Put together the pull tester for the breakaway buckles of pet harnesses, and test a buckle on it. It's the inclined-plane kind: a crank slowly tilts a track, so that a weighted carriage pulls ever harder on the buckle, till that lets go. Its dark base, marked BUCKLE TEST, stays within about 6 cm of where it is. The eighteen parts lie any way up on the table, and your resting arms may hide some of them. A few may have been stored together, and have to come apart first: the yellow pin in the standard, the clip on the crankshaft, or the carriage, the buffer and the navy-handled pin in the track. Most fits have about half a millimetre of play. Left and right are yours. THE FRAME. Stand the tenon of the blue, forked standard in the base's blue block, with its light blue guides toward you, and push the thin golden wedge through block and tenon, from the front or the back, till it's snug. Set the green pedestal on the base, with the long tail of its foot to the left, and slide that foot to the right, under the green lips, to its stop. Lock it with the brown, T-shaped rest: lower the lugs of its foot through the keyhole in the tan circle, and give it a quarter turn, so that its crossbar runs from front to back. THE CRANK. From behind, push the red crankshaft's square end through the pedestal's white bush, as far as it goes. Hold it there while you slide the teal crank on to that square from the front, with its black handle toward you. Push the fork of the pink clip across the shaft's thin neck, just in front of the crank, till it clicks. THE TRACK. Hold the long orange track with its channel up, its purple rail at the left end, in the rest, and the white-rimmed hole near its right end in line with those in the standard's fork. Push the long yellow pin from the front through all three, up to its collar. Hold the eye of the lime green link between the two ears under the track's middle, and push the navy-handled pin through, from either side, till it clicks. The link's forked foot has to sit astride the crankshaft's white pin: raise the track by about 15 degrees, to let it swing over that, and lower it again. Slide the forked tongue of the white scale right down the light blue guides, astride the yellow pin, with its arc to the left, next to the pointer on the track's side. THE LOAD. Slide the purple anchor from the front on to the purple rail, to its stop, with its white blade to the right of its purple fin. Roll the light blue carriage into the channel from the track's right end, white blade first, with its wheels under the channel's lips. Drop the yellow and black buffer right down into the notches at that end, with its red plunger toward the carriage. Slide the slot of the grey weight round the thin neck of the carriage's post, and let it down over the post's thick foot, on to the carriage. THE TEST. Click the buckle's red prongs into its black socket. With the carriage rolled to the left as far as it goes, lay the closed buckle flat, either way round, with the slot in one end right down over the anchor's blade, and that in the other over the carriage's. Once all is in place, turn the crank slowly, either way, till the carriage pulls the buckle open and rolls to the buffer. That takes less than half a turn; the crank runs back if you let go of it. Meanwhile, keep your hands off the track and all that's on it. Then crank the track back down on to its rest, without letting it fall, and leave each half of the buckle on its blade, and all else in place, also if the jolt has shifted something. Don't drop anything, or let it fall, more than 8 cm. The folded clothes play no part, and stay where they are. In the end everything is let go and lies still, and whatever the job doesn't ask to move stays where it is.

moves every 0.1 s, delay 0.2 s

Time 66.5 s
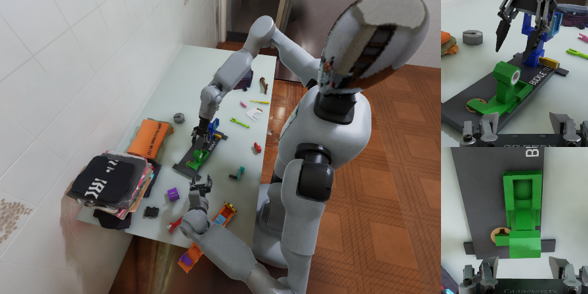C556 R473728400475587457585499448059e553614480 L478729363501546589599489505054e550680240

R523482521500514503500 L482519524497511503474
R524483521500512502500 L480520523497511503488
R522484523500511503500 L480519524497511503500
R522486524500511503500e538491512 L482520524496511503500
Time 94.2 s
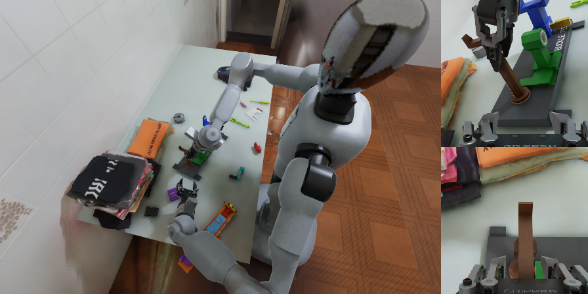C556 R458734392456587523547500588041e529641454 L462735360492545589590542487061e534667237

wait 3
R505490497 L499500496493502501500
R510481495 L498500492485503502500
R512474492 L495495486483504503500
R512473493 L496494482483505503500
R507483495e498481499 L493496475483505502500
R502493498e497484498 L491495472484504502500
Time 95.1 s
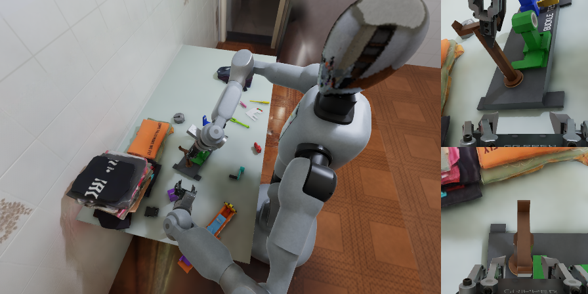C556 R462727391456587524547500588041e529638454 L460736355494562578589540475061e530662236

R500498501 L489496469484503502500
L490496469485504502500
L489495470486503502500
L489497468486503502500
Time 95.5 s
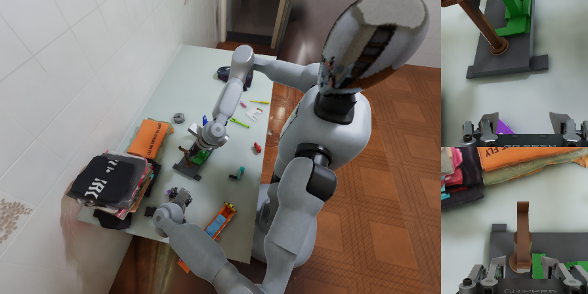C556 R463724390456587524547500588041e529634454 L457735343497579562586534461061e527656236

L489496468486503502500
L488496467486502502500
Re499494498 L488496468486502502500
Re499494498 L488497467486503502500
